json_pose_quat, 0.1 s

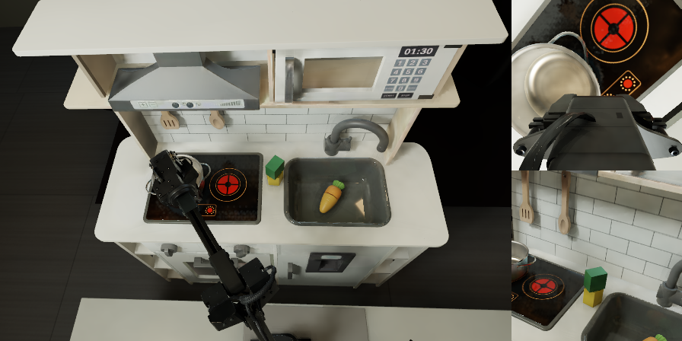R 337 186 136, 16 -6 -99, -74 -67 -8, 39. Camera 0 -1 797, 49 5 -87, -1 -100 -7
{"arm": {"position": [0.337, 0.186, 0.136], "rotation": [0.007, -0.909, 0.409, -0.085], "gripper": 0.039}}

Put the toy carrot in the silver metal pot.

{"arm": {"position": [0.331, 0.154, 0.147], "rotation": [-0.004, -0.910, 0.407, -0.081], "gripper": 0.051}}
